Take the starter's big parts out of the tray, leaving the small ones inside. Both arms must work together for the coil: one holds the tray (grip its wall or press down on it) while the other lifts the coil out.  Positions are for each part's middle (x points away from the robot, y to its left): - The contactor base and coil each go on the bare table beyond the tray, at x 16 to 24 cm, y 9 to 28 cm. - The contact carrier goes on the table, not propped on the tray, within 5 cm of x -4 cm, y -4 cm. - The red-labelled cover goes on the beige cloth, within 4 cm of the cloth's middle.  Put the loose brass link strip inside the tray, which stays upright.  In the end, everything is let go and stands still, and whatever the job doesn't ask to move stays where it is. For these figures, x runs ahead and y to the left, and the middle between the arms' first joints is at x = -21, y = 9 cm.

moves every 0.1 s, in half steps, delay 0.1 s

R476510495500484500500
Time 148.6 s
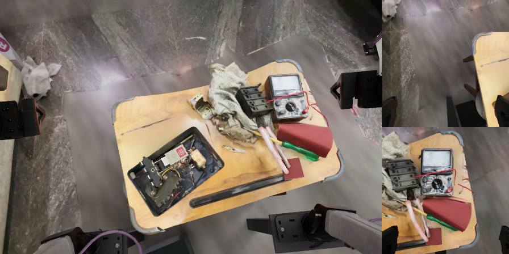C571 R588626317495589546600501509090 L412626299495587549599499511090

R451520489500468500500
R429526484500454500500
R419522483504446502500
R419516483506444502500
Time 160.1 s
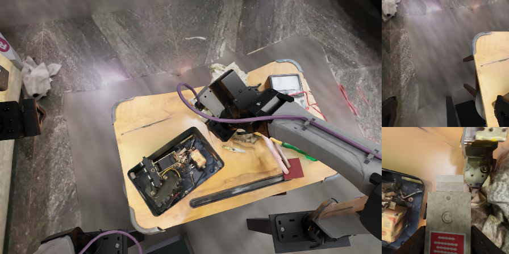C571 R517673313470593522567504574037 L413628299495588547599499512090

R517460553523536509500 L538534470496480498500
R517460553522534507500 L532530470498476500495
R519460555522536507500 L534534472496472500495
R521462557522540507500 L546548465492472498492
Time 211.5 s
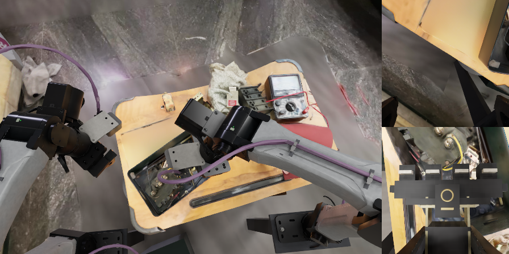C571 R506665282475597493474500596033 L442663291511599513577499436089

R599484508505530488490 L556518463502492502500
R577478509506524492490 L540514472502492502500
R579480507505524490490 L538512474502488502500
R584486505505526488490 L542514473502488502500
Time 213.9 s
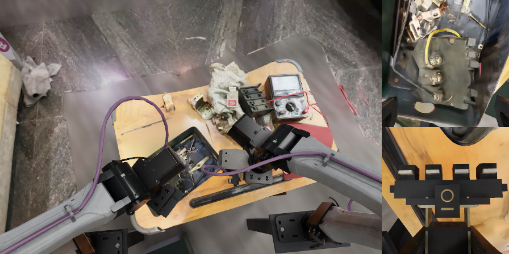C571 R541685282496600498508502600033 L480677270512598513579499439089

R509500513506500498490 L494516502
R507496514506498498490 L492512502
R507496512506498498490 L492512502
R509494512506498498490 L490512501
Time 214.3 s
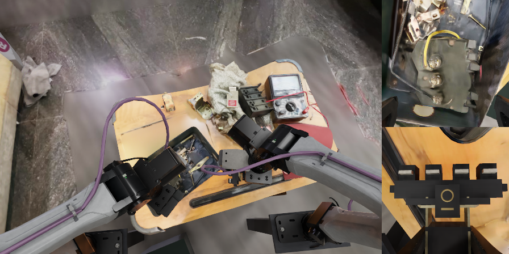C571 R541686282496600498508502600033 L480677270512598513579498439089

R509494512506498498490 L490512501
R509494512506498498490 L490512501
R509494512506498498490 L490512501
R509494512506500498490 L490512501
R507494510 L492510500
R504494506 L496506502
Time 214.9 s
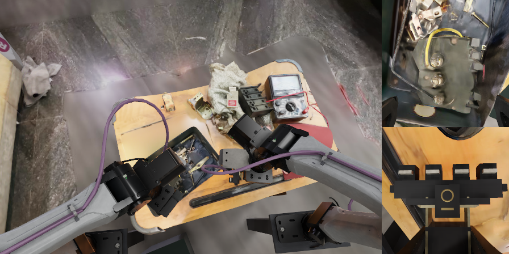C571 R542686283497600499508501600033 L479678270511598514579500439089

R502494504
R502494504
R502494504
R502494504
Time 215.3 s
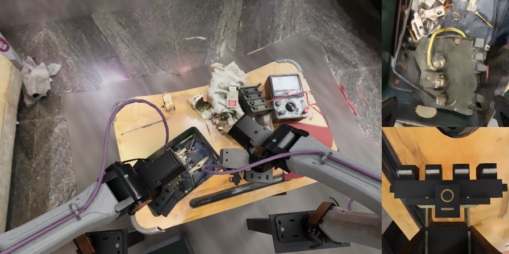C571 R542686283498600499508501600033 L479679270510598514580501440089

R502494504
R502494504
R500494502
R500494502
R500494502
R500494500
R500494500
R498494500
R500494500
R500494500
R500500500
R498506500
R498508500
R500514500
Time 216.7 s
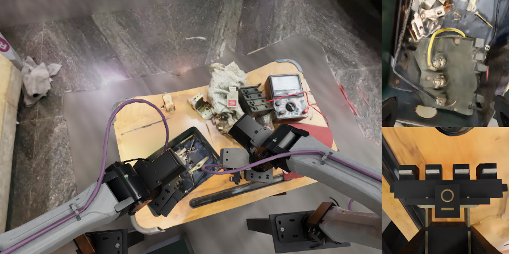C571 R542686283498600500508500600033 L479679270510598514580501440089

R500516500
R500516500
R498518500
R498520500
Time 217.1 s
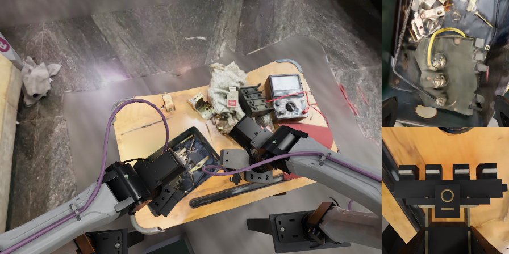C571 R542688283497600501508500600033 L479679270510598514580501440089

R500520500
R500520500
R500522500
R500520500
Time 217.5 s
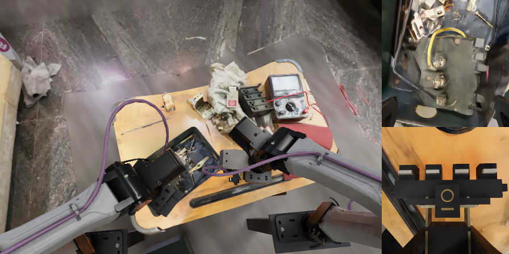C571 R542690283497600501508499600033 L479679270510598514580501440089

R500522498
R500522500
R500520500
R500522498
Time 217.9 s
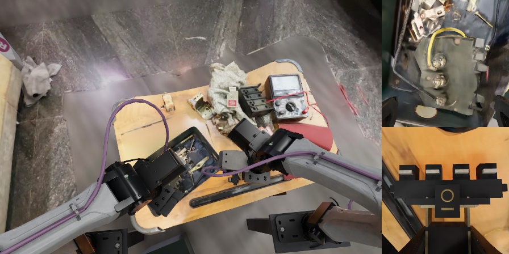C571 R542692283497600501508499600033 L479679270510598514580501440089

R500522500
R502524498
R504522496
R500500500500500500490
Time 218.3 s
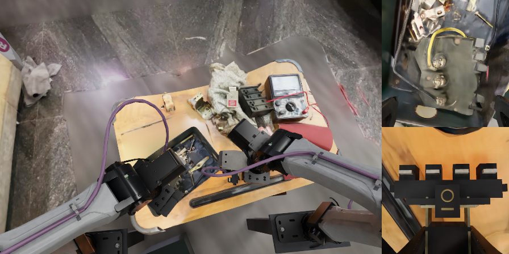C571 R542693283497600501508500600033 L479679270510598514580501440089

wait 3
R498500502500500500522 L504508502
R498500502500500500522 L508518506
R498500502500500500515 L508528508
L511532509
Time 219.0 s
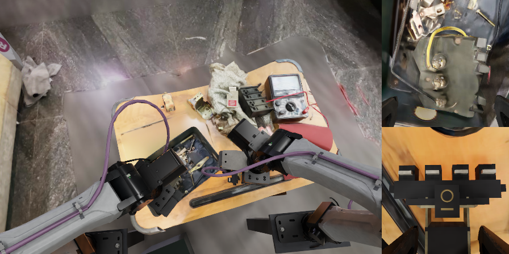C571 R542693283496600501508499600053 L479681270508599513580502440089

L513530509
L513528513504500494500
R500470500 L515526513504500494500
R500440500 L515526513504500494500
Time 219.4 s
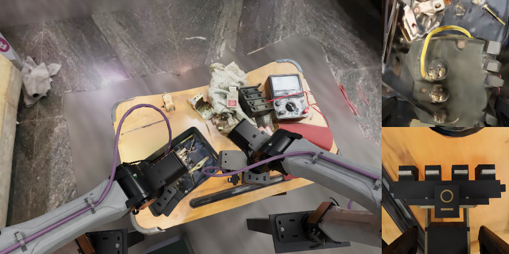C571 R542693284496600501508499600053 L479687270507599513580502440089

R500434500 L515518513504500494500
R514422497 L513514511504500494500
R529420488 L513510511504500494500
R533428486496500494500 L511510509
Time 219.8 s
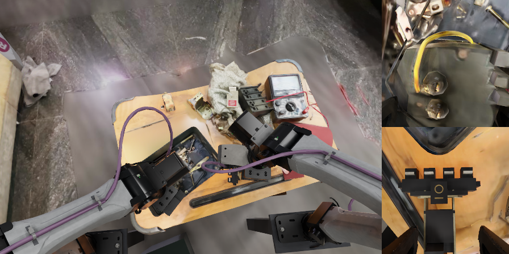C571 R541683286494600503508497600053 L480690271508599513580502440089

R535430486496498496500 L511512509
R541436484494498494500 L511514509
R539446486494498494500 L508510508500500496491
R533454486496498496500 L508508504500500496491
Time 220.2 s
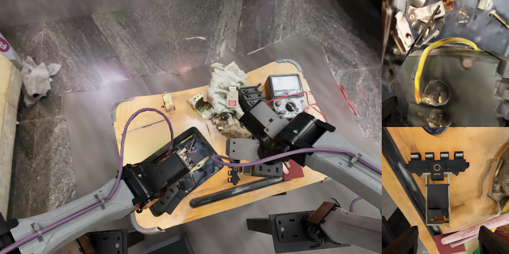C571 R545672286494600503509497600053 L480692272508599515580502440087

R523472483496498496500 L508472504500502496482
R517484483496498496500 L504442508500500498482
R509490487 L507438510500500496482
R506490492 L511414515504500494491
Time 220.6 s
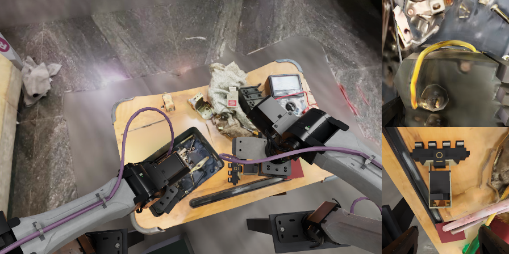C571 R547669285496600502509499600053 L480690271506599512580503440078

R504490494 L511400517506500492491
R504490494 L509412513506500492491
R504492494 L503408514504500494490
R504492494 L499406514
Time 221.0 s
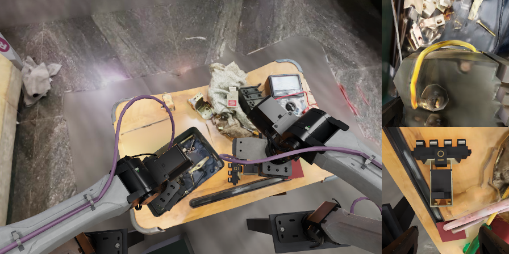C571 R548669285496600501509499600053 L481680273508599513580502440078

R504492494 L488412541502510496490
R504492496 L480424563504518492490
R504492496 L477448555504518494490
R502492496 L475466558504526496490
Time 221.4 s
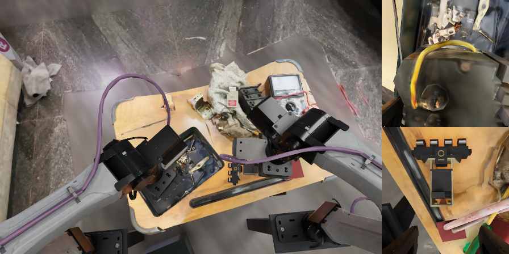C571 R548669285496600501508499600053 L478670279509599513579501439078

R502492496 L480478563502532496490
R502492496 L479482579502534494490
R502492496 L490480567506528494490
R502492496 L492478567508530492490
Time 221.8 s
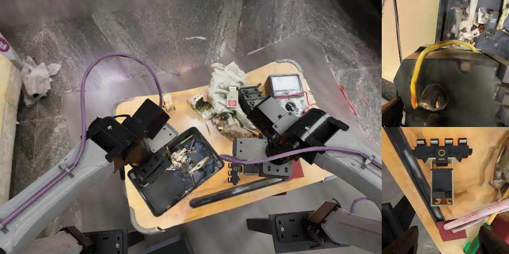C571 R548669285497600501508499600053 L472670288507599510573501432078

R502492496 L492476571505532490490
R500492498 L483476589505534490490
R500494498 L488478571508526492490
L490478565508530492490
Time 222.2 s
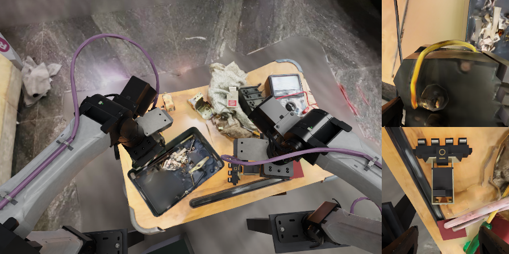C571 R548668285496600501508499600053 L468670299509599509565501424078

L488478569506532492490
L483478587505534490490
L486480571508524492490
L486480565508526492490
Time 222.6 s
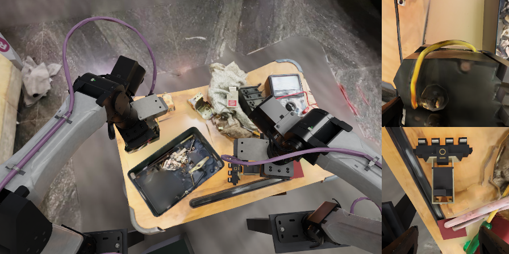C571 R548668285496600501508499600053 L464670310511599507556500417078

L486478565506530492490
L483476585505532490490
L484480567506524492490
L482480561504526492490
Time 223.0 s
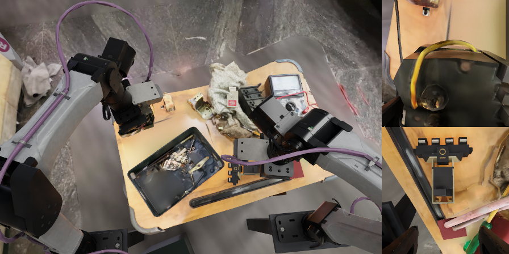C571 R548668285496600501508499600053 L460670321512599507546501411078

L481480559502530492490
L479480577502532492490
L481482557504524492490
L484496541502520492490
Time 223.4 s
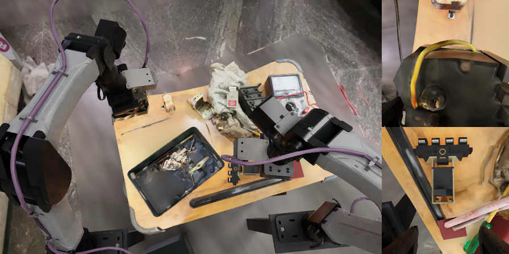C571 R548668285496600501508499600053 L456670332513599506535501406078

L494508526500520492490
L505524524502516492490
L513536519504510492490
L511526511504506492490
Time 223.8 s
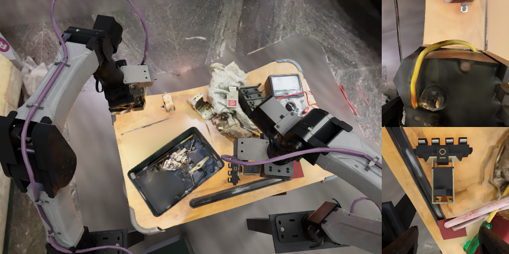C571 R548668285496600501508499600053 L454675336513599503528499404078

L513524509506504492490
L515522513505502490490
L515520511505502490490
L515514513505502490490
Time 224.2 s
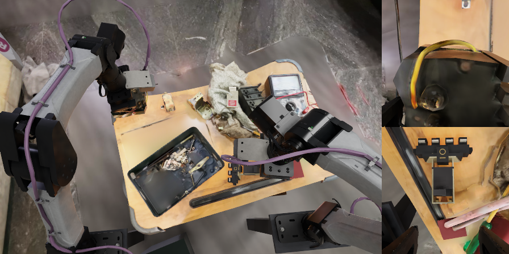C571 R548668285496600501508499600053 L454680335513599502527499404078

L515510511506502492490
L515510509504502492490
L514512507504502492490
L514512507504502492490
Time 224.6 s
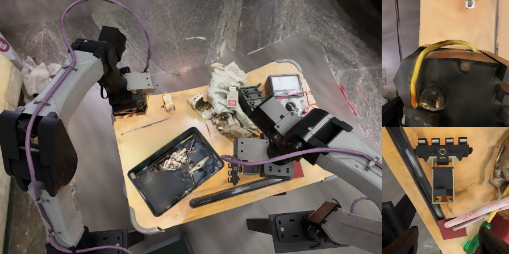C571 R548668285496600501508499600053 L454683336513599504527500404078

L514512507502502492490
L515504509504502492490
L515498509504502492490
L514494507504502492490
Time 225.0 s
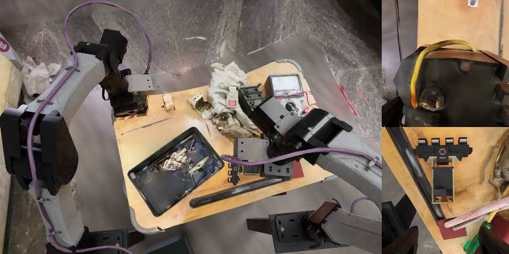C571 R548668285496600501508499600053 L454686336513599504527500404078

L514492505502502492490
L514494505502502492490
L514492505502500492490
L514492505502500492490
L512494505502500492490
L514498503502502492490
L518504503502502492490
L518506503502502492490
L518508503502500492490
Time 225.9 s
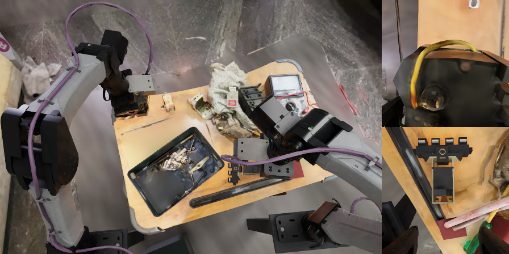C571 R548668285496600501508499600053 L455687336513599504526500404078

L516510505502500492490
L514510505502500492490
L512512507502500492490
L512512507502500492490
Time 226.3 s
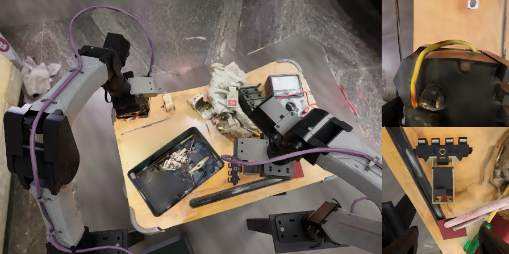C571 R548668285496600501508499600053 L455689336513599504526500403078

L512510507502500492490
L512510505502500492490
L512512505502500492490
L512510505502500492490
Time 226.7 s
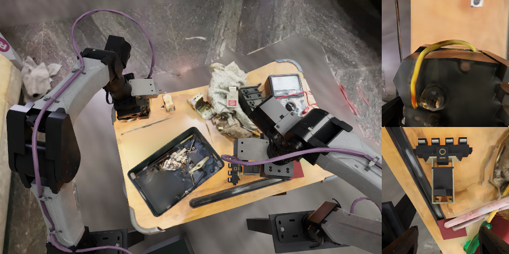C571 R548668285496600501508499600053 L455691336513599504526500403078

L512512507502500492490
L500500500500500500490
L500500500
hold
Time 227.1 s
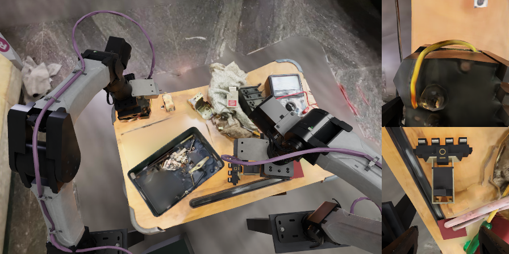C571 R548668285496600501508499600053 L455692336514599504526501403078

hold
L500500498500500500514
L500500498500500500512
L500500498500500500509
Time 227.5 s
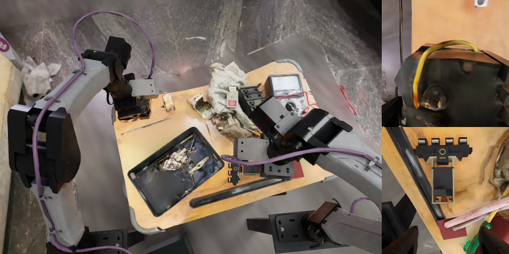C571 R548668285496600501508499600053 L455692336513599505526501403084

hold
hold
hold
L500466496
L496432494
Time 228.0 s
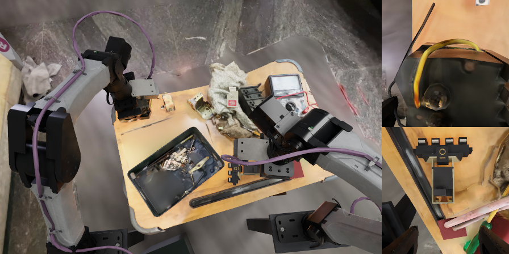C571 R548668285496600501508499600053 L455692336513599505526501403089

L492400492
L488378495
L460374470505496490500
L435380446509492479500
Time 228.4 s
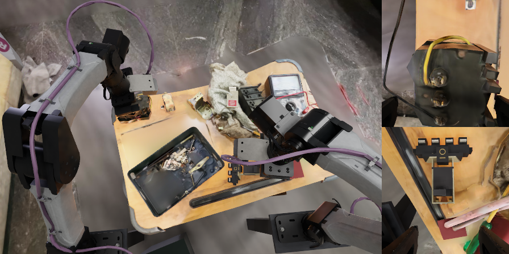C571 R548668285496600501508499600053 L455684336513599503526500403089

L420400433509488475500
L426420436508490473500
L449438449509494475500
L472456462507500478500
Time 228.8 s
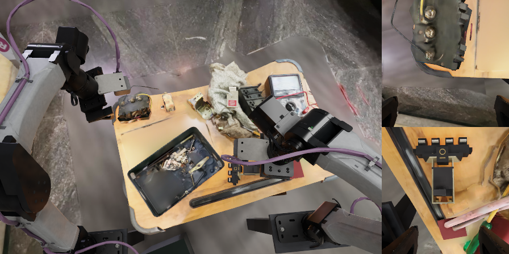C571 R548668285496600501508499600053 L440670326520598508535500406089

L480460467507502480500
L484460473509502481500
L482460475509500481500
L485460479509500483500
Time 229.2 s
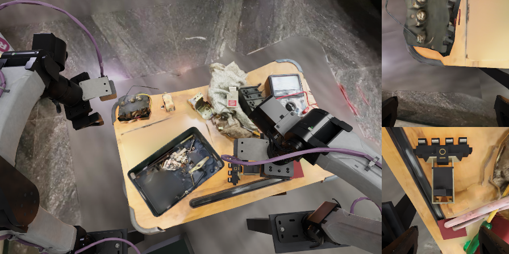C571 R548668285496600501508499600053 L435667321527596508536498407089

L489462483509500485500
L495466482507502488500
L497468484507502490500
L497468484507500490500
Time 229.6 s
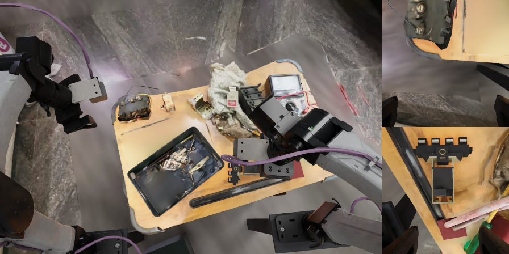C571 R548668285496600501508499600053 L432665319530595510537498407089

L495470484507500490500
L493470484507500490500
L497472490507500490500
L502474492508500492500
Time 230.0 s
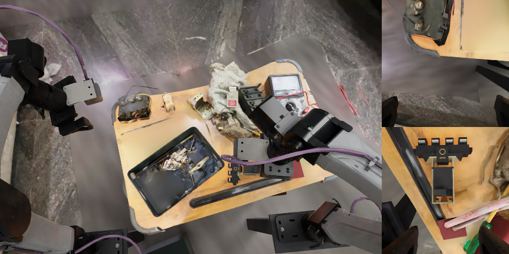C571 R548668285496600501508499600053 L430664317532594511538498408089

L506476496508502492500
L508476496508502492500
L506476498508502494500
L506476496506500494500
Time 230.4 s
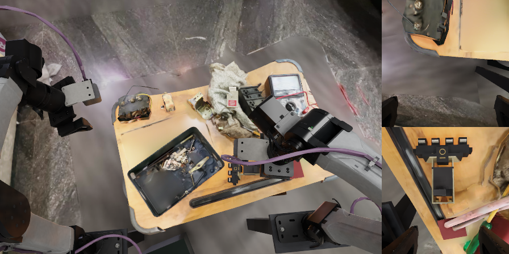C571 R548668285496600501508499600053 L430664317533594511538498407089

L506476496506500494500
L506476498506500494500
L504476498508500494500
L504476498508500494500
L504476500508500494500
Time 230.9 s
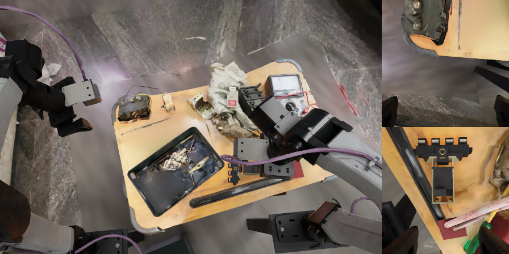C571 R548668285496600501508499600053 L430664316533594510538497407089

L504476498508500494500
L504476500508500494500
L504476498508500494500
L504476498508500494500
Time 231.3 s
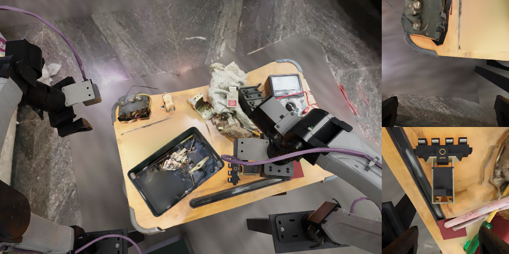C571 R548668285496600501508499600053 L430664316533594510538497407089

L504476500508500494500
L504476498508500494500
L504476500508500494500
L506476500508500494500
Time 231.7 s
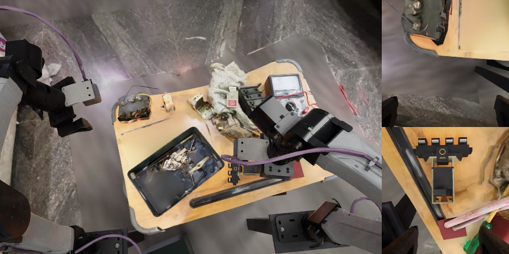C571 R548668285496600501508499600053 L430664316533594510538497407089

L504476498508500494500
L504476498508500494500
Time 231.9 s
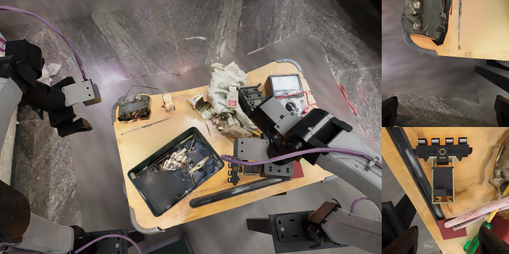C571 R548668285496600501508499600053 L430664316533594510538497407089

done
